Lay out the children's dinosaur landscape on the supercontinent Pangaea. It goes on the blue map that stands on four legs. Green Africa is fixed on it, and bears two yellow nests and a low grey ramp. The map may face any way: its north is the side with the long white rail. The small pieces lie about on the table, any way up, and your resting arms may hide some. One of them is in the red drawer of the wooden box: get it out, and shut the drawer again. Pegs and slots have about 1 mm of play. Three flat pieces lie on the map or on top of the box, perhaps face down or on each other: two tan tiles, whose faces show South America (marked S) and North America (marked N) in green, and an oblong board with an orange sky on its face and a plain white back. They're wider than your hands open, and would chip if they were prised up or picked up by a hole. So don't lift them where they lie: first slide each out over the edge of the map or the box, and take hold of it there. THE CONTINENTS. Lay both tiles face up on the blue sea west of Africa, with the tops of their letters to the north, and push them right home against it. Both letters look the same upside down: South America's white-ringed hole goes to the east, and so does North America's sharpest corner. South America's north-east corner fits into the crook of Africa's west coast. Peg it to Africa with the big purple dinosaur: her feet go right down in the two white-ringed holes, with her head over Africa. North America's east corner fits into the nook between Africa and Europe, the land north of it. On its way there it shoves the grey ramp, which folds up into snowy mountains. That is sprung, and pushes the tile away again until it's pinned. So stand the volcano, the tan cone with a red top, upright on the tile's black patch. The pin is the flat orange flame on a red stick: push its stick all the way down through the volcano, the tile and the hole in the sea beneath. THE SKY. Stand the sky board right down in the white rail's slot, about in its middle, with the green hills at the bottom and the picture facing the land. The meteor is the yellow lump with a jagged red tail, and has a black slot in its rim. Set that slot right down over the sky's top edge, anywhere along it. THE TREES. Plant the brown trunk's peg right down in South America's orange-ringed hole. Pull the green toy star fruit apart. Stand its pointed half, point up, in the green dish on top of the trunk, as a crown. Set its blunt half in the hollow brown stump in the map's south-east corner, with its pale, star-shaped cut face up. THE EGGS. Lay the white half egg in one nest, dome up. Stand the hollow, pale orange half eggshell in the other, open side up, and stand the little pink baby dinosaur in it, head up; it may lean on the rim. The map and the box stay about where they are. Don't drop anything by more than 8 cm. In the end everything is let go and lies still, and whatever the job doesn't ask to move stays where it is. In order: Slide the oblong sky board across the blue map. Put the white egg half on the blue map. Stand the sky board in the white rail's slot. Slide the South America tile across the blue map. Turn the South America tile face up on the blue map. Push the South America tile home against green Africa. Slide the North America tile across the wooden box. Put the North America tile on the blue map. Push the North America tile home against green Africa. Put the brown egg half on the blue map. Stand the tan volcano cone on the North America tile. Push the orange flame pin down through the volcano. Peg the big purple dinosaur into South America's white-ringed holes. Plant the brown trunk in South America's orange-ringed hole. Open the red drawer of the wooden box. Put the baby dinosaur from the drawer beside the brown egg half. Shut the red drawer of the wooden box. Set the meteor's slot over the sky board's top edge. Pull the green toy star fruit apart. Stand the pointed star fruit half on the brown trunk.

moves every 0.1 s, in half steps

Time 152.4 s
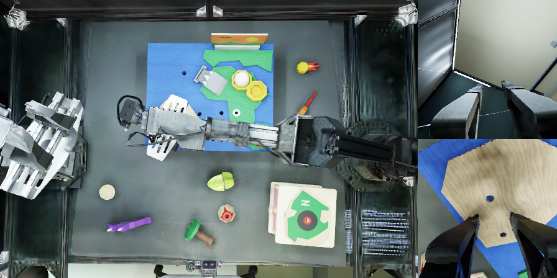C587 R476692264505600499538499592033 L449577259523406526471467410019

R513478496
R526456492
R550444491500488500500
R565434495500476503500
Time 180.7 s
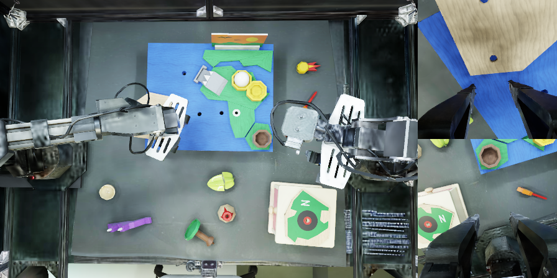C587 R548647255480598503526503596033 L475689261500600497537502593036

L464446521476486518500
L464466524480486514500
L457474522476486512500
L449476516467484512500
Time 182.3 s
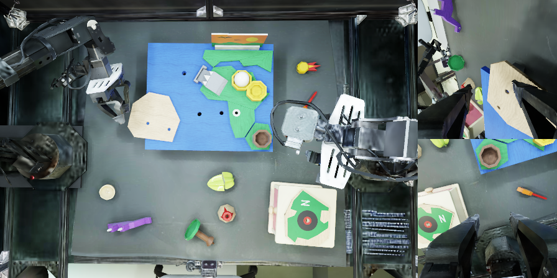C587 R548647255480598503526503596033 L442682271514563424497577563046

L482490501465468484505
L483490503465466484500
L487492504466466485500
L489494508468464484500
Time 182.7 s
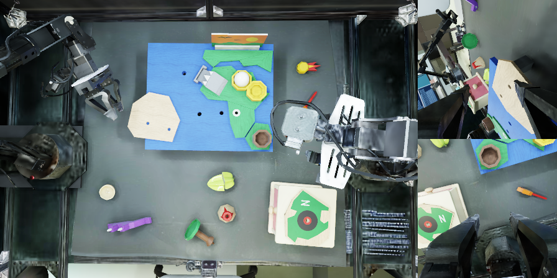C587 R548647255480598503526503596033 L439680273533549419495586550049

L493496513468464484500
L493498515468462484500
L493500518468462484500
L493502521469462485500
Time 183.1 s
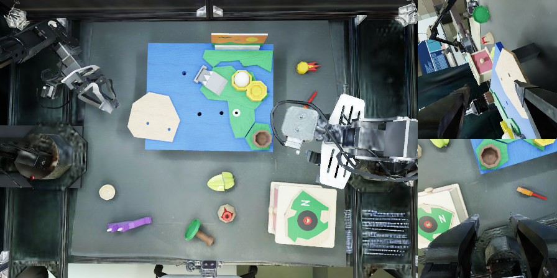C587 R548647255480598503526503596033 L437680277557530423496594534049

L494508525470460487500
L494514528470460487500
L494524531469460491500
L494532531468460493500
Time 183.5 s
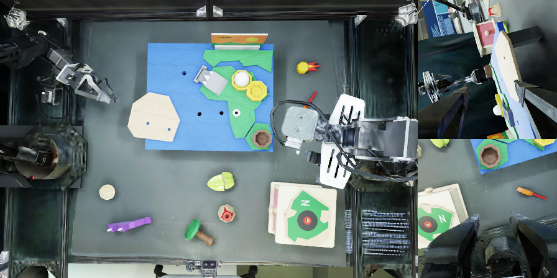C587 R548647255480598503526503596033 L435682282575515436497598520049

L497538528468458493500
L501540524469460494500
L503528514476472498500
L510524502483484500500
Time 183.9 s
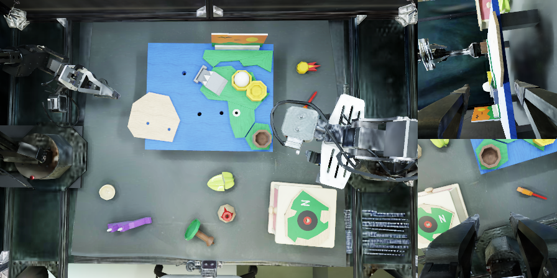C587 R548647255480598503526503596033 L435688287586506450498600508049

L517520492487492498500
L519518488489494500500
L517516486489496500500
L517514486490498501500
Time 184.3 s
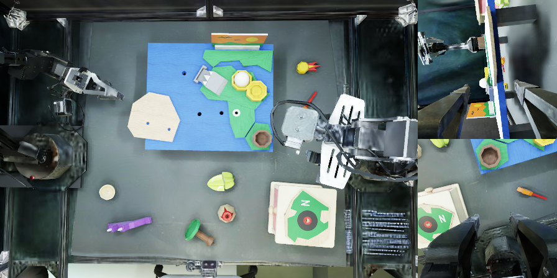C587 R548647255480598503526503596033 L437691287589504454498600506049

L517514486489498500500
L516514485489498500500
L514514486490498498500
L510510487492498500500
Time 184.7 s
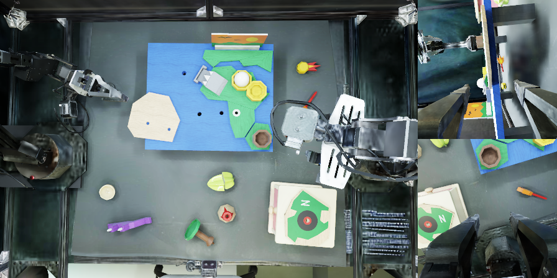C587 R548647255480598503526503596033 L439693286589503455498600504049

L507506487492500500500
L504502487490500501500
L503502489492500500500
L503502489492500500500
L503502489492500500500
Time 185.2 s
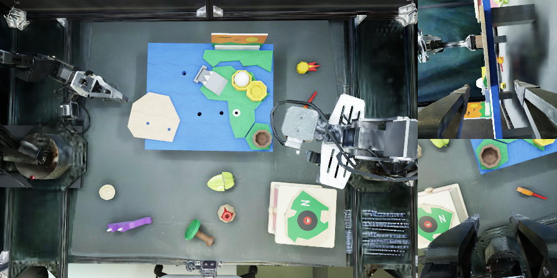C587 R548647255480598503526503596033 L440694285590503455498600503049

L503500492493500501500
L502500493
hold
hold
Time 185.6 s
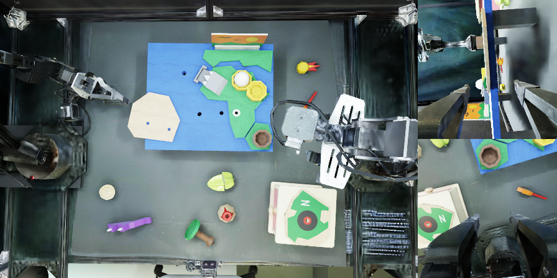C587 R548647255480598503526503596033 L440694284590502455498600501049

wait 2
L510500496
L520500492
L527500488
L528500486
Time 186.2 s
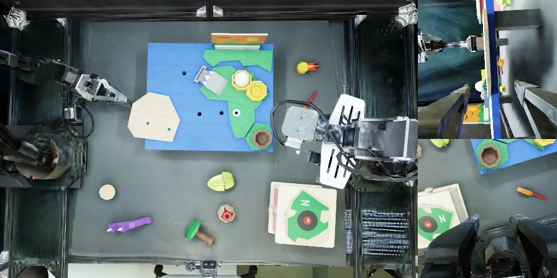C587 R548647255480598503526503596033 L443694283589502455498600500049

L528500486
L527500488
L526496489
L523494489
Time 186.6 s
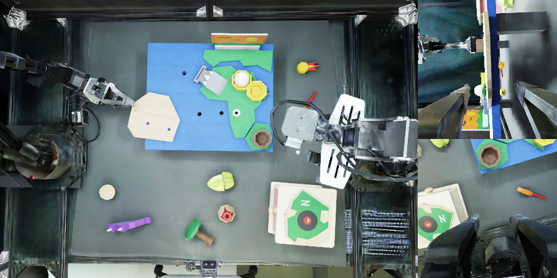C587 R548647255480598503526503596033 L448694280589502455498600499049

L514494495
L507496499
L501498504
L500498503
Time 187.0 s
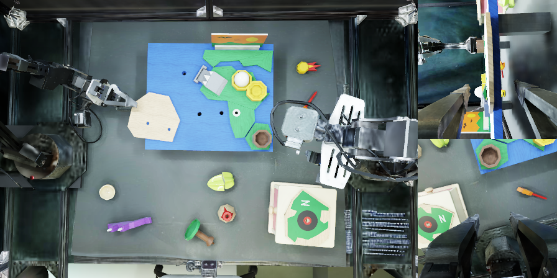C587 R548647255480598503526503596033 L449693280589502455498600499049

L500498503504500499460
L500498503504500499460
L500496503504500499464
L500498503501500499483
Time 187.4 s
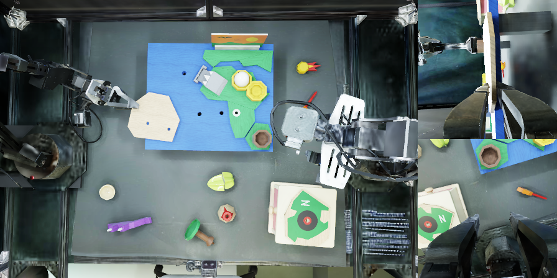C587 R548647255480598503526503596033 L449693280589502455498600500004

hold
hold
hold
L500486500
L500472500
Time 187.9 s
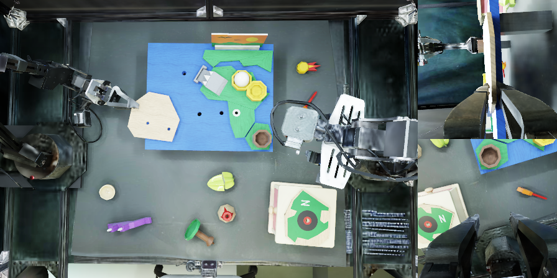C587 R548647255480598503526503596033 L449693280589502455498600500004

L500454500
L500444497
L500462497
L499482499
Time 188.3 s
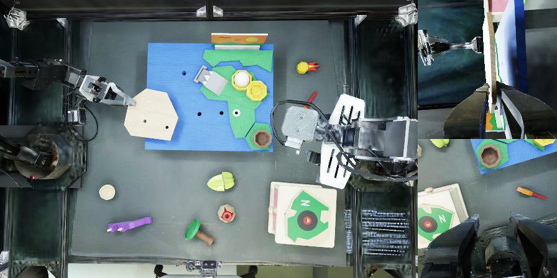C587 R548647255480598503526503596033 L449685280589502455499600501004

L500496500
hold
hold
hold
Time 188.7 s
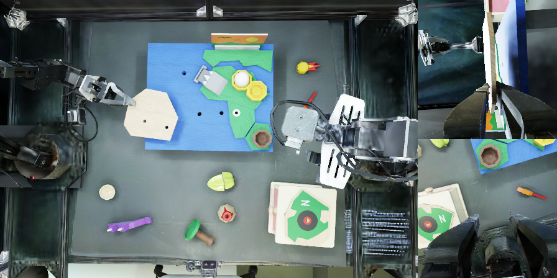C587 R548647255480598503526503596033 L449684280589502455499600501004

L500472500504500499497
L500444500509500497497
L500442500523498489497
L500456500534498483497
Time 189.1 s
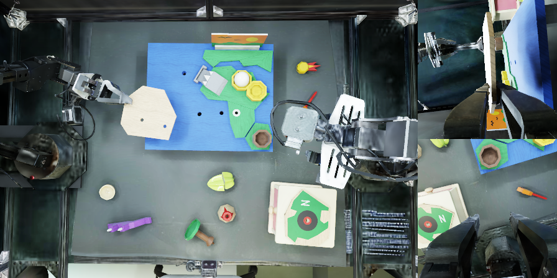C587 R548647255480598503526503596033 L449676280590502456502600509004

L501470499540498481497
L501478501541498479497
L501482501541498479497
L503486500540498481497
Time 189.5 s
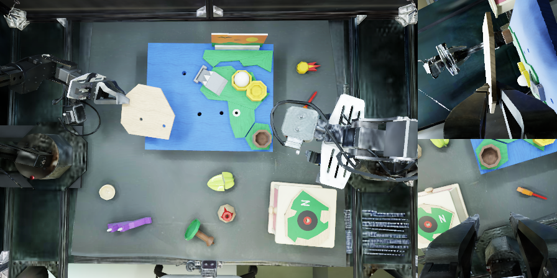C587 R548647255480598503526503596033 L449672280590502457514593534004

L503488500541498482497
L503488500541496482497
L501490501543496481497
L501492501543498481497
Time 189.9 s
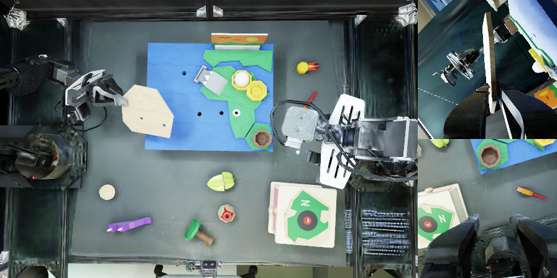C587 R548647255480598503526503596033 L449670279591502459524578557004

L501492501541498482497
L501492501541496482497
L501494501541496482497
L503496503541496482497
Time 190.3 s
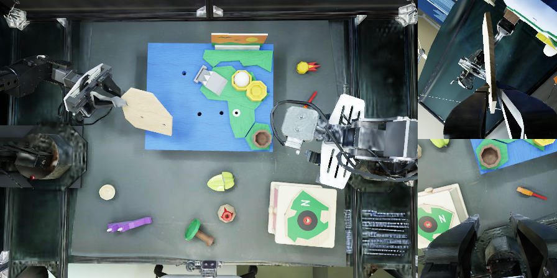C587 R548647255480598503526503596033 L449669279592503460531558575004

L503496503541496482497
L503496503543496481497
L501496501543498481497
L501498501543498484497
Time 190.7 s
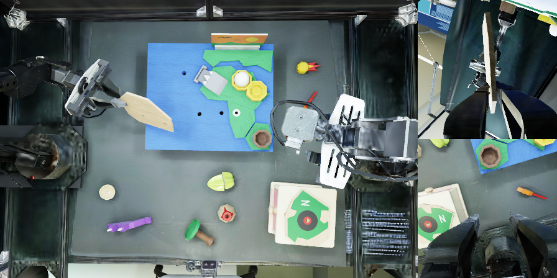C587 R548647255480598503526503596033 L449668278592502462535536586004

L503500503543496484497
L503500503544496482497
L503502503541496482497
L503502503543496484497
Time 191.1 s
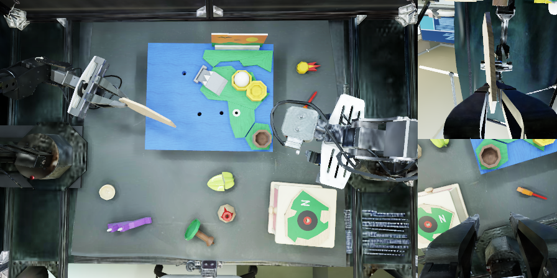C587 R548647255480598503526503596033 L449668278593502464536505593004

L503504503543496484497
L504506504544496482497
L504508504544496482497
L504508504543498484497
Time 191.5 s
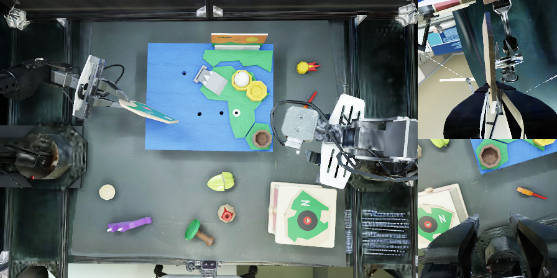C587 R548647255480598503526503596033 L449669278594501466534479592004

L503512506541496485497
L503512506541496485497
L504516507541496485497
L504516507544496485497
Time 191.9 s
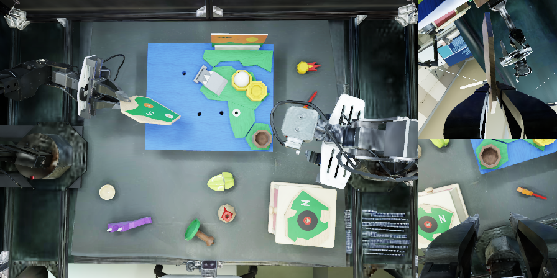C587 R548647255480598503526503596033 L449670278594501467530453583004

L504518507544496485497
L504518504544496485497
L506520506543496486497
L504522507543496486497
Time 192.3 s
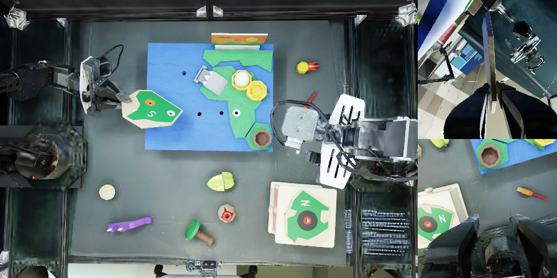C587 R548647255480598503526503596033 L449673279595501469522427565004

L504524507543496486497
L504524507544496485497
L504524507544496485497
L504524507544496488497
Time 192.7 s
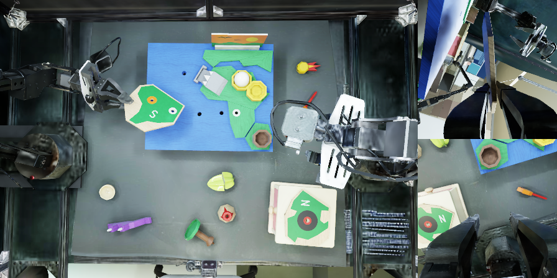C587 R548647255480598503526503596033 L450677280596500471513411543004

L504526507544496488497
L503528506544496488497
L504530504544496488497
L503534506545496489497
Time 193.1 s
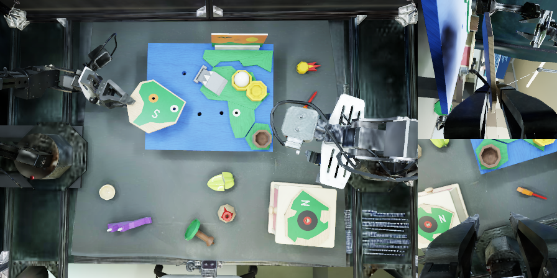C587 R548647255480598503526503596033 L450680280596500473506402521004

L504534504534498492497
L503532503520500495497
L501528501511500497497
L501524501509500497497
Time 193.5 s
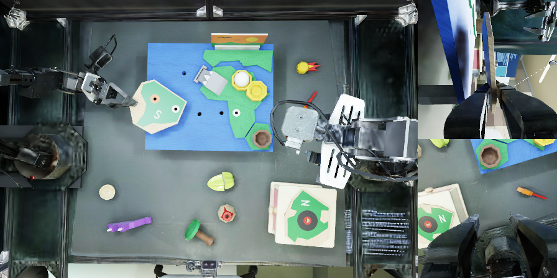C587 R548647255480598503526503596033 L450685281597500474502400507004

L501522501509500497497
L501522501509500497497
L501520501509500497497
L503516503507500499497
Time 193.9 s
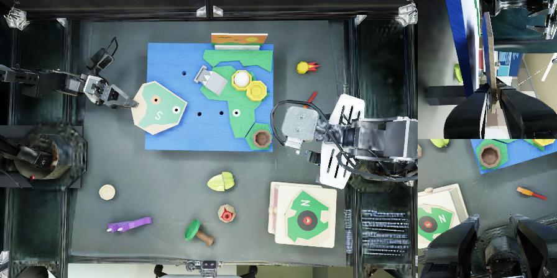C587 R548647255480598503526503596033 L450689280597500474501400504004

L503510503507500499497
L503508503
L501506501
L503504503
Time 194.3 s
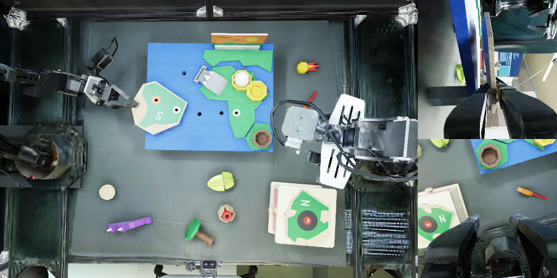C587 R548647255480598503526503596033 L450689281597500474501400503004

L503504503
L501504501
L501504501
L501502504
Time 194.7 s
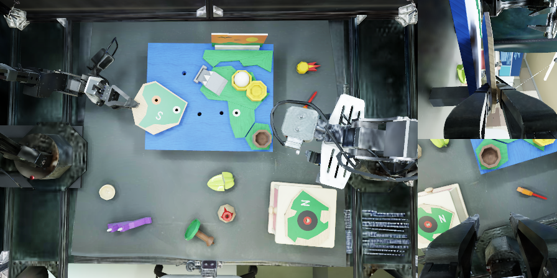C587 R548647255480598503526503596033 L450690281597500474501400502004

hold
hold
hold
hold
L500502500497500491497
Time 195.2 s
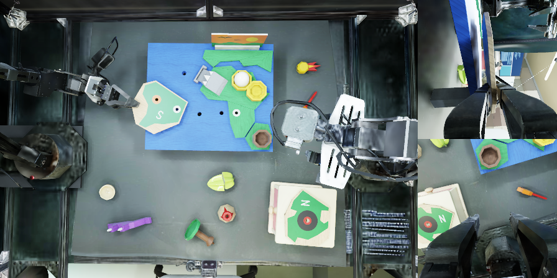C587 R548647255480598503526503596033 L450690281597501474501400501004

L500504500495500483497
L500506500496500484497
L500508500497500491497
L500512500
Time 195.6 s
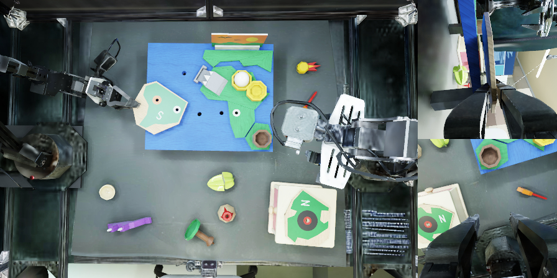C587 R548647255480598503526503596033 L450691281596493474494400503004

L500512500
L500512500
L499512499
L499508499
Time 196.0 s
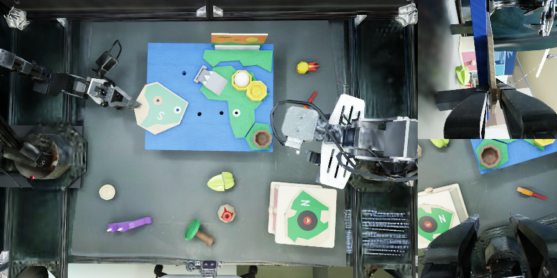C587 R548647255480598503526503596033 L451694281596492474493400502004

L499504499
L500500500500500500497
hold
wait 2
L500500500500500500519
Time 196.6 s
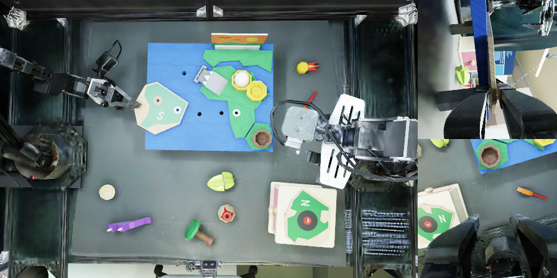C587 R548647255480598503526503596033 L451694281596492474492400502006

L500500500500500500519
L500500500500500500514
hold
hold
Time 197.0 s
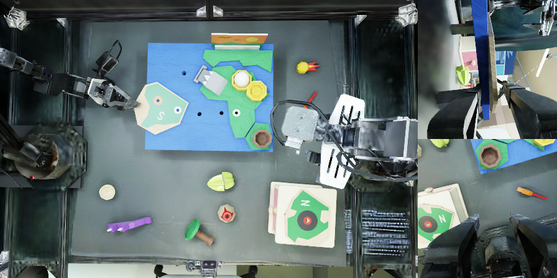C587 R548647255480598503526503596033 L451694281596492474492400502022

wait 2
L487500504
L476502507
L467502509
L467502512
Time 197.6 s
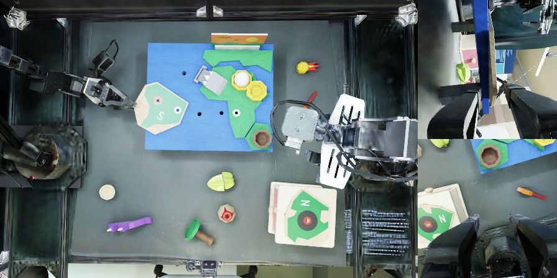C587 R548647255480598503526503596033 L448694281596492473493400502022

L476500510
L480500505
L483500505
L482500507
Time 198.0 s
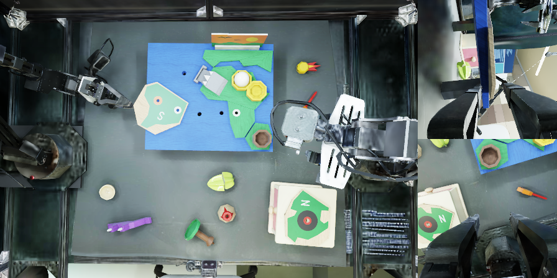C587 R548647255480598503526503596033 L444695282596492473493400502022

L480500508
L480500508
L482500507
L490500504
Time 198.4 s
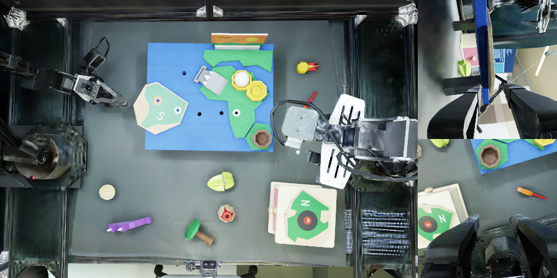C587 R548647255480598503526503596033 L441695283596492473492400502022

L494500503
L497500503
hold
L497498503
L497498503
hold
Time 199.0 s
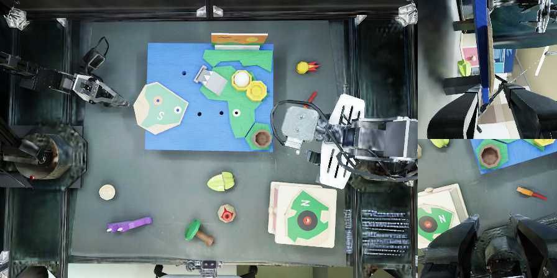C587 R548647255480598503526503596033 L441695284596492473492400502022

hold
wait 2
L490478498500504500500
L480456500501506501500
L483458486508520506500
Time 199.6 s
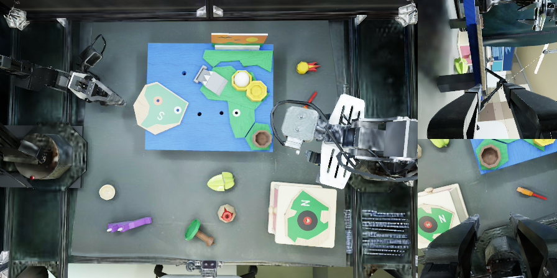C587 R548647255480598503526503596033 L439691283595493470493400502022

L492474469511532509500
L499492459514540511500
L503502455515542513500
L502508459518542513500
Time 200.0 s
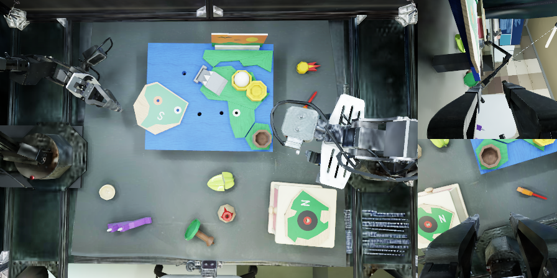C587 R548647255480598503526503596033 L438689278588500453498400496022

L501510460520542514500
L500512466521540516500
L498514469521540516500
L498516475522538514505
